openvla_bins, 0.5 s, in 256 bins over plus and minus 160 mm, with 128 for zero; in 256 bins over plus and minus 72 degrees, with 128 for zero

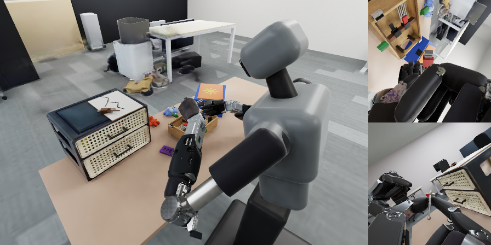R 60 -80 858, -89 5 -45, -45 2 89, 2, tips 24 38 155, 9 48 146, -2 34 79, -16 33 80, -26 24 71. L 46 -64 803, 3 -21 98, -48 -86 -17, 33, tips -23 20 162, -10 62 148, 2 34 81, 17 33 81, 27 23 72. Camera 679, 0 -81 -59

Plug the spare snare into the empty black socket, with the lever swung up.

126 129 128 129 127 128 0 128 128 128 128 128 128 128 128 128 128 128 128 128 128 128 139 121 118 128 128 128 101 128 128 128 128 128 128 128 128 128 128 128 128 128 128 128
